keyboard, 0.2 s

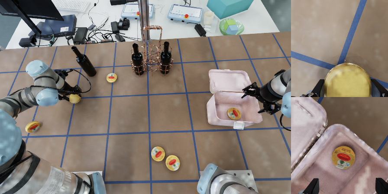R 468 625 231, 0 100 -1, 57 -1 -82, 88. L -489 758 347, 0 100 -1, 93 0 37, 72. Camera 789, -5 91 41, 100 5 0

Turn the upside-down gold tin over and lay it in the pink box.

R> x1 L> x40
